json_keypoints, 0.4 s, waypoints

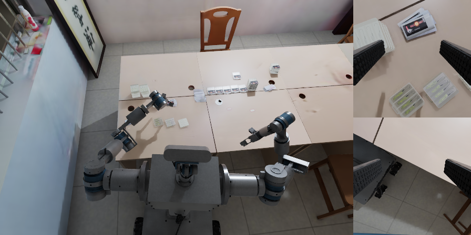R 341 -411 195, 22 4 -97, 57 -82 9, 93. L 661 131 88, 41 -14 -90, -32 -95 0, 85. Camera -183 37 1388, 49 0 -87, 4 -100 2
{"right": {"points": [314.4, -415.6, 312.3, 309.3, -364.2, 190.1, 373.2, -456.8, 200.8]}, "left": {"points": [612.0, 147.6, 195.9, 644.6, 80.7, 88.1, 678.0, 180.4, 87.6]}}

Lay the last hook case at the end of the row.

{"right": {"points": [316.2, -413.6, 314.0, 311.1, -362.1, 191.9, 375.1, -454.7, 202.6]}, "left": {"points": [673.0, 208.8, 194.0, 727.1, 157.0, 85.7, 723.3, 265.4, 86.2]}}
